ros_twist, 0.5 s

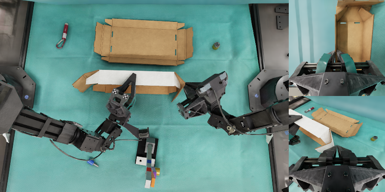R 32 -137 63, 67 46 -58, 55 -84 -3, 0. L 33 29 117, 89 -45 -1, -3 -3 -100, 2. Camera -130 9 684, 20 -2 -98, 1 -100 2

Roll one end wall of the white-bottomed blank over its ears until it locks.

right_twist: {linear: {x: -0.005, y: 0.020, z: 0.000}, angular: {x: 0.01, y: -0.01, z: 0.08}}
right_gripper: {position: 0.000}
left_twist: {linear: {x: 0.000, y: 0.000, z: -0.001}, angular: {x: 0.00, y: 0.01, z: -0.01}}
left_gripper: {position: 0.000}
